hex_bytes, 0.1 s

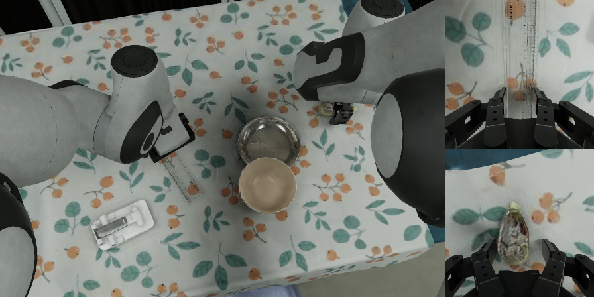R 260 845 480, 1 100 -2, -3 -1 -100, 61. L -132 843 375, 0 100 0, -83 0 -56, 34. Camera 866, 0 91 41, 100 0 0

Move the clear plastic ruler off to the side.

800800800800800800484800800800800800800FFD
